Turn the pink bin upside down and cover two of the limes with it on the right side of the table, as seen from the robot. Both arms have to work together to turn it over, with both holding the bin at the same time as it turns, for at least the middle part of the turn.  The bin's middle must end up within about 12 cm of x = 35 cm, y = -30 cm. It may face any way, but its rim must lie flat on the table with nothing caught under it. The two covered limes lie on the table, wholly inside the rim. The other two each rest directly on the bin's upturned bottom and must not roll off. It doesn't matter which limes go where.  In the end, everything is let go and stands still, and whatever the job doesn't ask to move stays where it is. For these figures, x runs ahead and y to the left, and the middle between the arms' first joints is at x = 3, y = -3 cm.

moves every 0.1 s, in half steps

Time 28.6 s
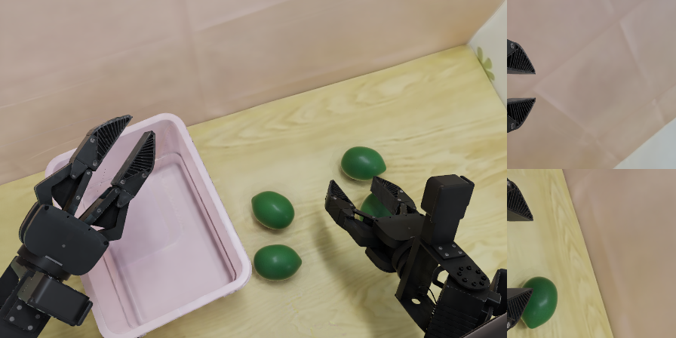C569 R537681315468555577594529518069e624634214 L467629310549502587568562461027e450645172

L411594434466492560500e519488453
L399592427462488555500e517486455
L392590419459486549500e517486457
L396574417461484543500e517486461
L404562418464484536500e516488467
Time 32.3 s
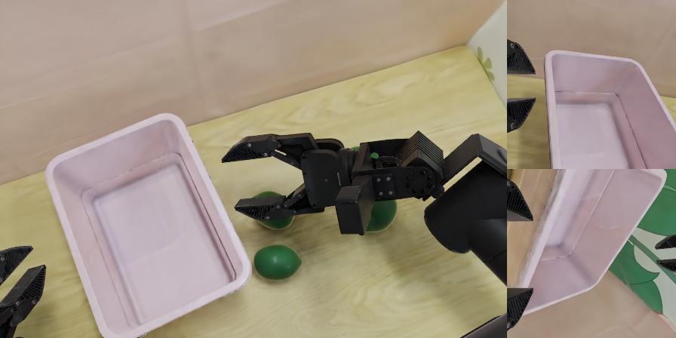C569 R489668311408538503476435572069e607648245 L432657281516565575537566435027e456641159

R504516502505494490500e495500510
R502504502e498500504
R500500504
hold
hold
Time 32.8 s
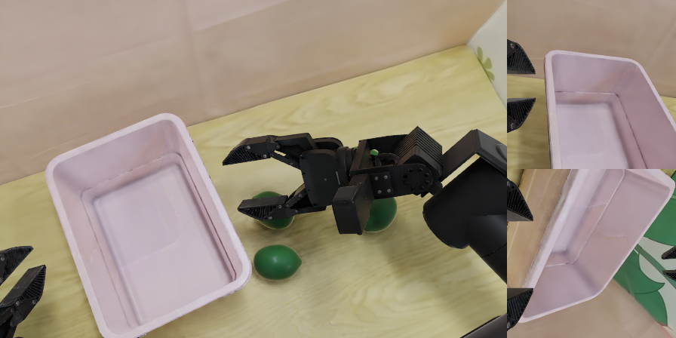C569 R490670311409541502473435571069e606648246 L432657281516565575537566435027e456641159

hold
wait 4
R498510498 L502518502500500500480
R496522498 L502536502500500500480
R492544495 L508572503500500500485
R485560493 L510598505
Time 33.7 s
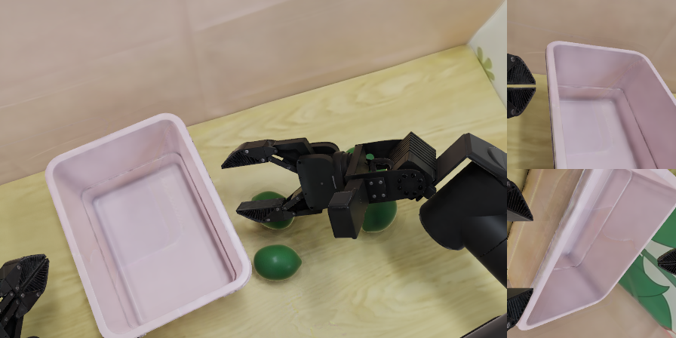C569 R489676311409541503473434570069e605648247 L432666282515564575537567436004e458641158

R477560488500500500500 L520604507
R471552484 L525596508
R471536482 L533570512
R475528486 L537550514e504500500
R481514489e501498510 L531526514e496498498
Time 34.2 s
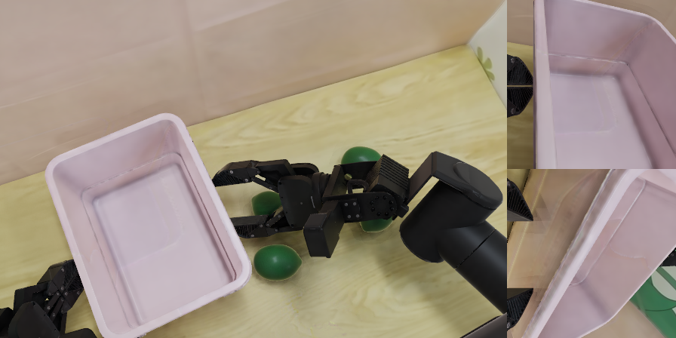C569 R483686309409541503473434570069e601649247 L437684285516564575538566435003e461642158

R487510493e505496512 L521520509
R485506491 L518510507
R479502489 L521504509
R485496491 L517494509
R489490489 L517488507e490494495
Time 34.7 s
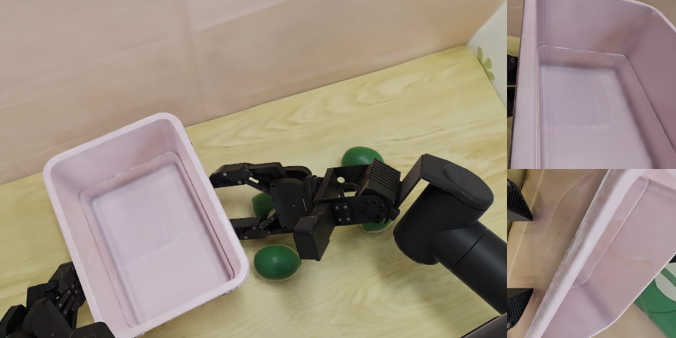C569 R481688309409542504473434570069e601649248 L440687286514566574538566435003e461642158

R491472487 L517470507e487492493
R491456487e516494503 L518456505
R491442487e518494503 L518440507
R491434483 L516434505
R511432481487490509500 L538436505499512484500
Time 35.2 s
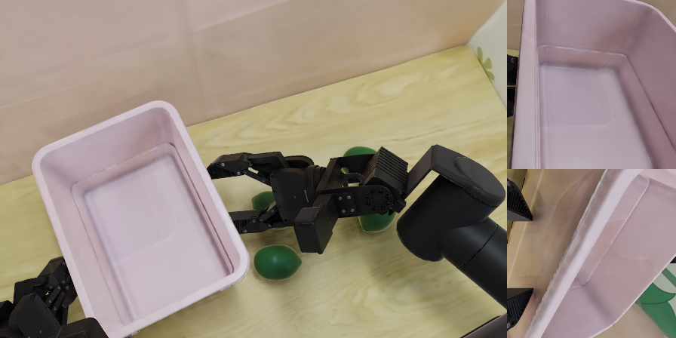C569 R481679309410542504472435571069e604648249 L440678285514566574538565434003e459641158

R535438482473484512500 L563440508494522468500
R545444487471484512500 L573440511493528462500
R541442489471484514500 L571440513495526462500
R529452488477488512500 L557454512498520468500
R519464491483490509500 L549464511498516476500
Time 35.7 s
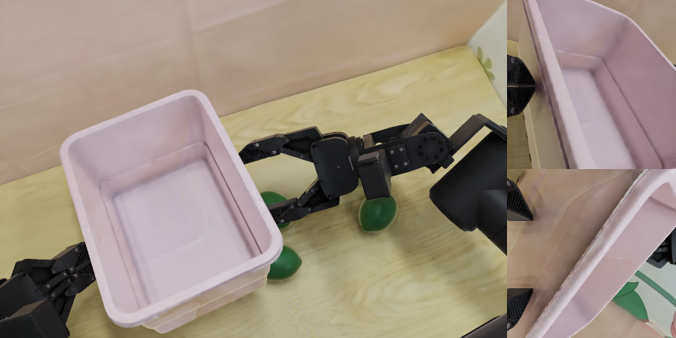C569 R493666307407533483469453582069e609645253 L452666286545563563543546423002e451643166

R505480488490494507500 L535478508499510486500
R497490490 L526486506504508494500
R493492486 L522492503504506498500
R493494486 L522492503504504498500
R491494487 L522490503
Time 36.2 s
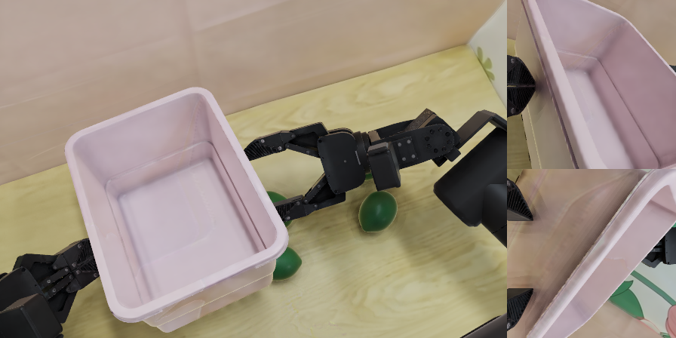C569 R494665308407531482469454583069e610645253 L453665287548562562543545422002e450644168

R491494487 L520492503502504498500
R491492485 L520492503502504498500
R491492485 L520492503502506498500
R509476485486492507500 L540476505499512482500
R523460484473488512500 L565460510496518466500
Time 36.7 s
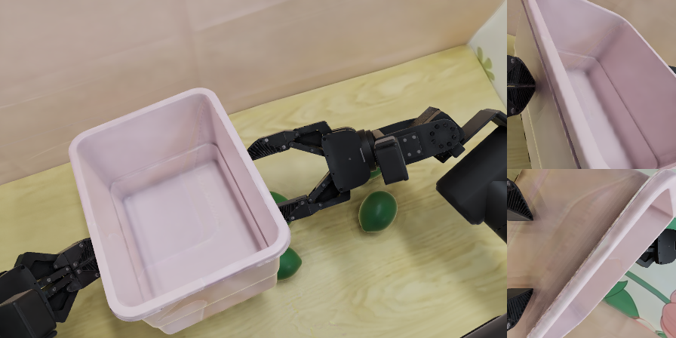C569 R496662307406527478468459585069e611645254 L455663287554560559544539419002e450644170

R527454488469490514500 L575450515495518460500
R525454486467490514500 L577450517495518458500
R525464486467490514500 L581456515495518456500
R527474486465492514500 L581462513495518456500
R527478486465492514500 L579466513495516456500e500508532
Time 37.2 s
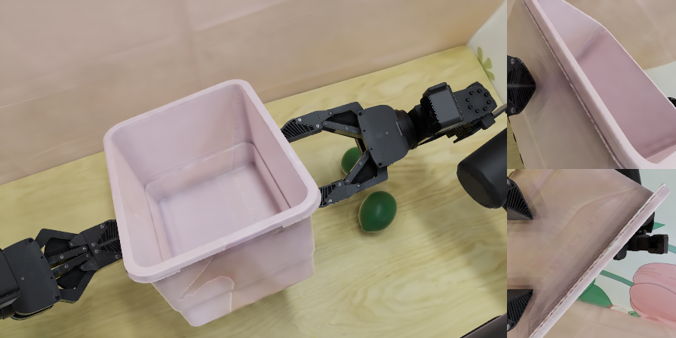C569 R507653309406508468467481592071e613643255 L466656290576542550547517413002e449647180

R527482486465494514500 L577466511495516454505e498506526
R527486488463494515500 L573472507493514456505
R529490490461496515500 L571474509491512457505
R530488492461498517500 L567476512491510457505
R528486492463498517500 L563480512489508457505e511506515
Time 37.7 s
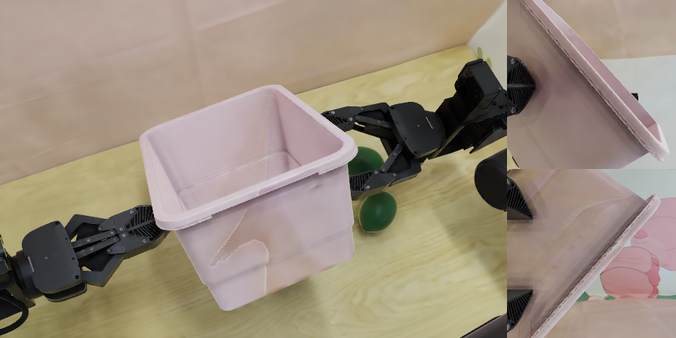C569 R517649311406485469468508594071e614643252 L477650293589515543544492411001e452649186

R526490494463500517507 L559486512487504459505e509504507
R524490494463502519500 L555494510485502461505
R522492497461504519500 L553494512487500461505
R520494497461506517500 L551494513487498461505
R518494497463508517500 L549494513485498463505e522506497
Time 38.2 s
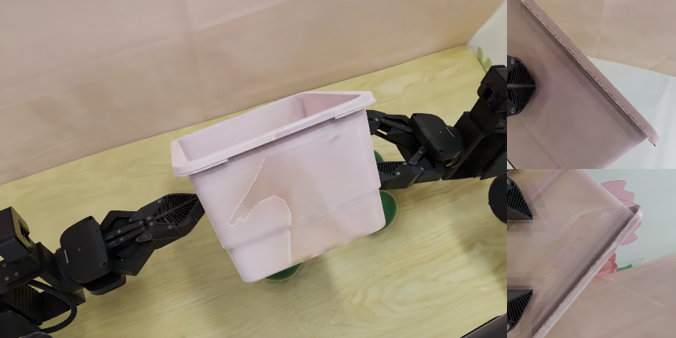C569 R526646315409462484471533590071e615644246 L485648297588489546540468414002e458651187

R516496495463508517500 L547490513485496463500e515502491
R512498493463510515500 L549494511484496465500
R512498493463510513500 L549494511482496465500
R509500491463510511500 L549488511482496467500e525502488
R507500489463510511500 L545486511482494469500e515500483
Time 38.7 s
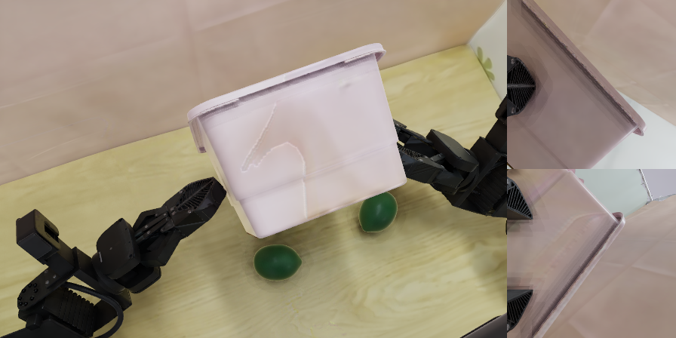C569 R533644319414450512478556580071e616643234 L491645302578472556535445424002e464652185

R509498489462510509500 L549490509478496471500
R507498489462510507500 L551492511476498472500
R505498490462510503500 L549486513474498474500e521500489
R501498488460508499500 L547484515470498476500e509498485
R503496488460506497500e529466448 L553488510469502480500
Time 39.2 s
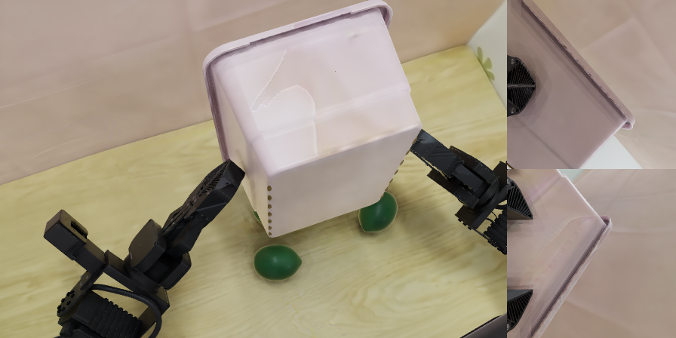C569 R540642324421456542488579560071e620639220 L496644307566471569525422443002e468652181

R501494486462506497500e531464452 L555488508469502480500
R495492482462504495500 L549484511467502482500
R493490480462504495500 L549480511467504482500e508502503
R493492478462502495500 L549480509467506482500e494500504
R493496478462502495500 L555490508465508486500
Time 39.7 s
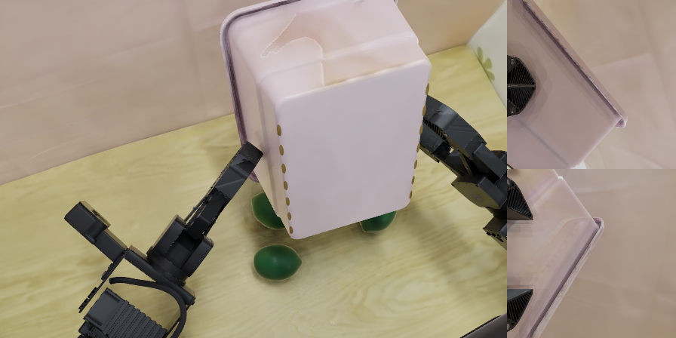C569 R547642328427479565499595530071e625631209 L501642313559485579514405472002e473652182

R493496478464504494500 L557492506465508486500
R486496477464504494500 L555492506467506486500e509502511
R486498477464504494500e520464477 L556496502469508488500e492500505
R489500479466504494500e523466482 L564500500467510490500
R484504475466504494500 L564502500467508490500
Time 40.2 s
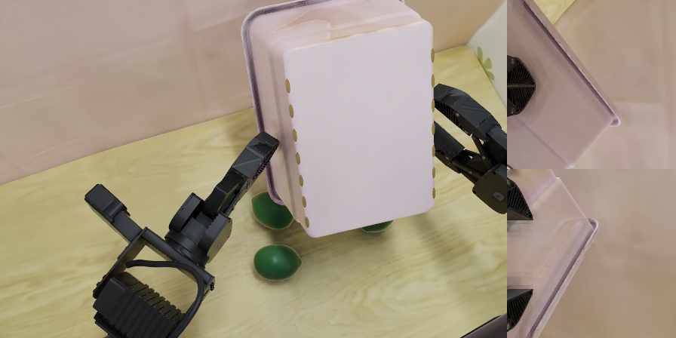C569 R553645329437508577508600496070e628623202 L506645317556507582504400506002e475653185

R482502475466506494500 L562500500469508488500e497502510
R480504473468506496500 L564500498469508488500e481502509
R482508473468506496500e506490496 L570504493469510492500
R482512473466506496500e510494505 L572506491469510492500
R476512470466504496500 L568508493467508492500e502502524
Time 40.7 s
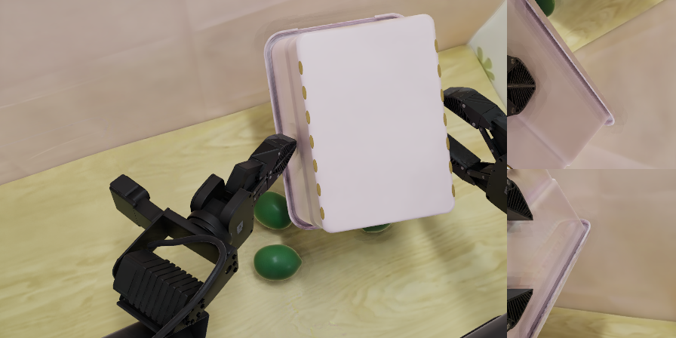C569 R560652328452539579513592463070e628622200 L512652319555530577496408539002e477653189

R474512468468504496500 L570508493469508492500e490502527
R476514470468504496500 L575508489470512494500
R476518470470502498500 L575508485471512492500
R470512474474500500500 L571502487477512492500e498500532
R466508474480498501500 L567500487482512493500e480500527
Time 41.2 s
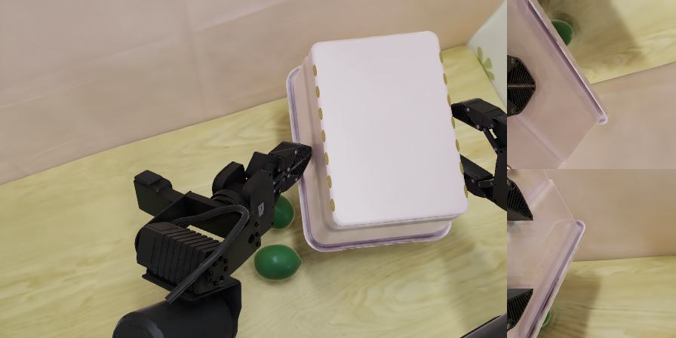C569 R566660324467563570513577437070e625627204 L517660319555550566493423564002e476654195

R462504476484494503500e502514524 L565496486488512495500
R462504474486494505500e505508522 L565494482490512495500
R458502477490492505500 L561494482492512495500e479498517
R458500477490490505500 L557492484493512492500e465498520
R458500477490490505500 L557492482494514494500
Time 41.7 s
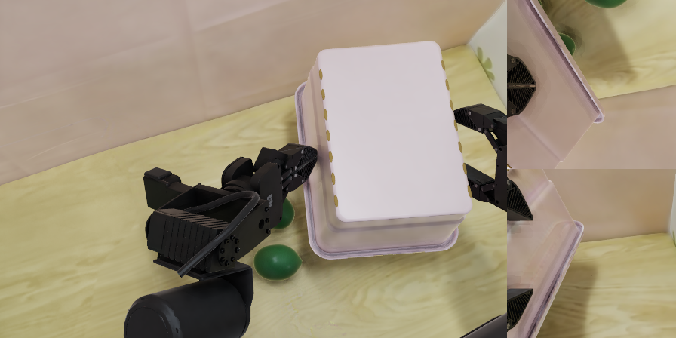C569 R568663323472571565513570430070e626629208 L519663319555557561493430571003e470654200

R462502478490492505500 L559490480494514494500
R462502478490492505500 L559490482493512492500e479496519
R461498483494490506500 L555486482497512492500e465496518
R457496483497490508500 L553484480502514494500
R457496483499490508500 L551480481504512494500
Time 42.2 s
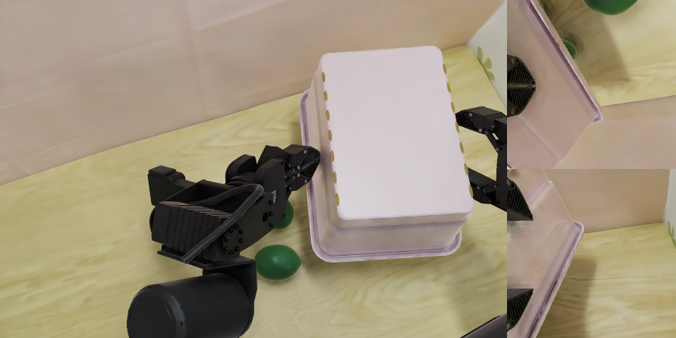C569 R570664322474574562512566426070e625631210 L520665319555560558493434575003e465653203

R457496485499490508500 L551480481503512492500
R457496485499488508500 L551482481504512494500
R457496483498488506500 L551482481502512494500
R459496483498488506500 L551482479502512494500
R457496483498488506500 L551482481502512494500
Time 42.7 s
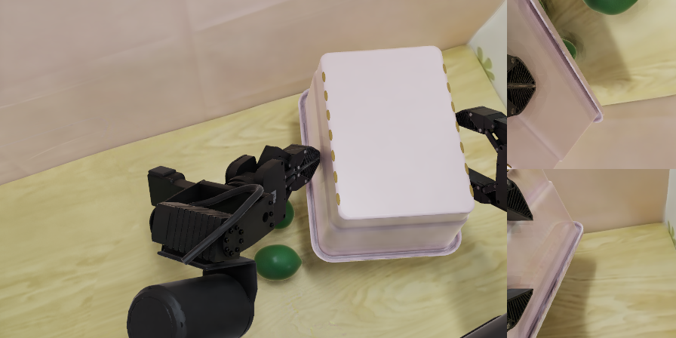C569 R570664322474574562512566426070e625631210 L520665319555560558493434575003e465653203

R457494483499488508500 L551482481504512494500
R457494483499488508500 L551482481504512494500
R457496483498488506500 L551482481501512492500
R457496483498488506500 L551484481501514492500
R457496483498488506500 L551484481502514494500
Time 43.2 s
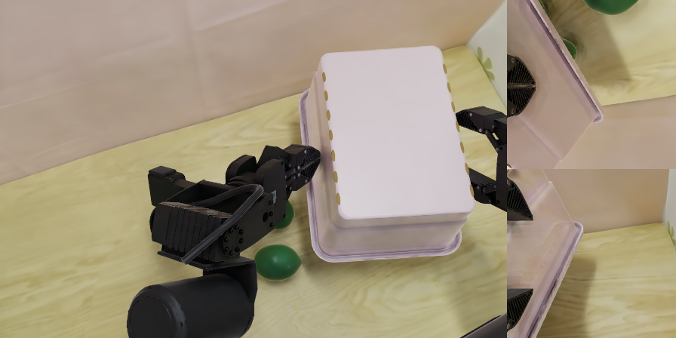C569 R570664322475574562512566426070e625631210 L520665319555560558493434575003e465653203

R457494483499488508500 L551482481504512494500
R457494483499488508500 L551482481504512494500
R457494483499488508500 L551482481502512494500
R457494483498488506500 L551482481502512494500
R461520483498488506500 L555508480502512494500
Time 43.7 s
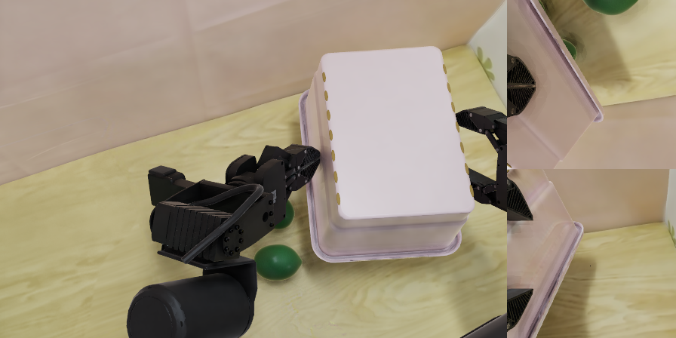C569 R570665322474574563512567426070e625630209 L521665319555560558493434575003e464653203

R467546482498488506500 L559534480504512494500
R470580476494488506500 L559568476502512494500e475496488
R472594476495490508500 L554582474500512494500e469496490
R466582476495490508500 L548570475498512494500
R464564478496490506500 L545550477500512494500
